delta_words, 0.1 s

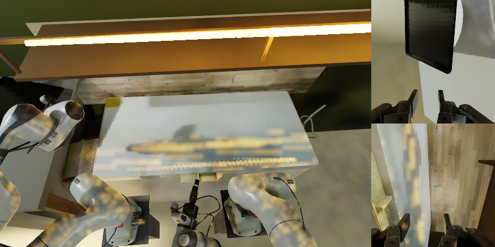R 54 1061 279, 26 7 96, 0 -100 7, 54. L -678 734 440, -84 53 13, 52 85 -9, 34. Camera 1152, 0 85 52, 100 0 0

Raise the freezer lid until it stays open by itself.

R left 4 down 52 away 3 tipaway 1 tipleft 1 close 19 L right 0 tipaway 0 open 1
